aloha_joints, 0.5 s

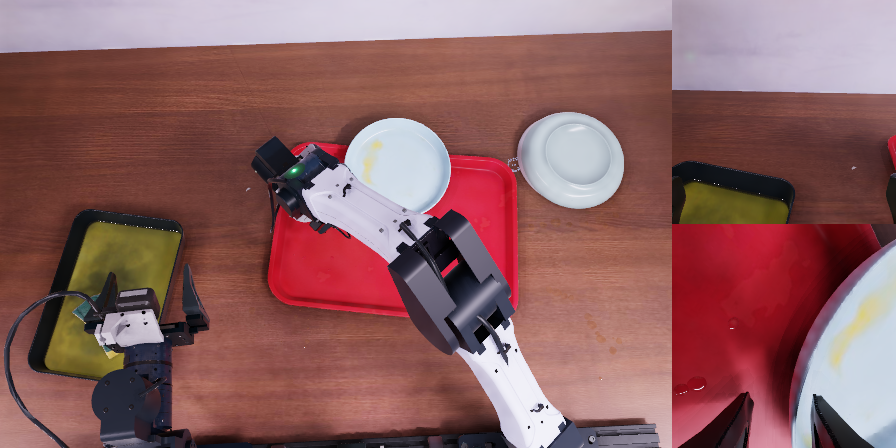R joints 40 137 108 -56 33 5, 420 -10 31, 40 -37 -84, 44 -72 53, 27. L joints 5 0 1 -5 0 0, 244 268 181, 99 8 -7, 8 -100 -1, 96. Camera 29 28 902, 37 -1 -93, -4 -100 0
[0.080, 0.007, 0.016, -0.083, 0.003, 0.000, 1.00, 0.690, 2.394, 1.881, -0.984, 0.574, 0.093, 0.28]

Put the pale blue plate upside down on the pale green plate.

[0.080, 0.007, 0.016, -0.083, 0.003, 0.000, 1.00, 0.673, 2.400, 1.863, -0.986, 0.581, 0.074, 0.27]
